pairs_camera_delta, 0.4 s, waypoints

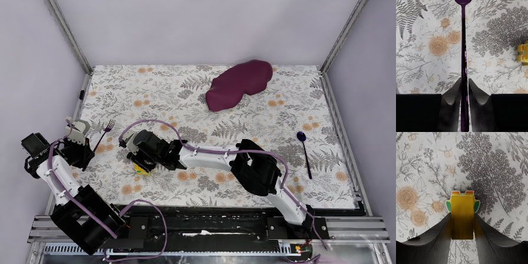R -212 111 974, -69 9 72, 39 -79 47, 25. L -378 74 927, 27 -29 92, 94 29 -19, 8. Camera 969, -1 -51 -86

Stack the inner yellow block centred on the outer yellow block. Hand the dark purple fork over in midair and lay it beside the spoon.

R: position x=+0 y=+0 z=-1 rotation rx=+0.0 ry=-0.5 rz=-0.5 grip=+21 | L: position x=-1 y=+1 z=+0 rotation rx=-0.2 ry=-0.5 rz=-0.5 grip=-8
